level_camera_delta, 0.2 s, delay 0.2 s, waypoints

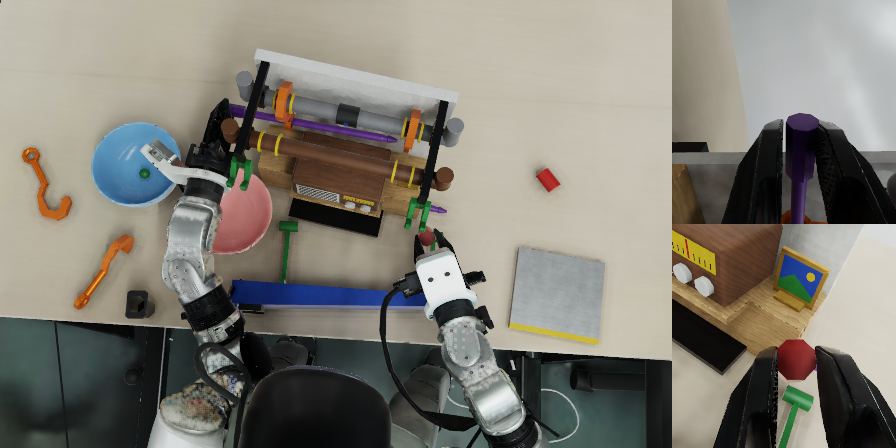R 122 824 197, -20 35 92, 93 -22 29, 20. L -150 777 366, 19 -1 98, 0 -100 -1, 17. Camera 940, 0 97 26, 100 0 0

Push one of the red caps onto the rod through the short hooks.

R528483528488496552487 L501500500500500500485
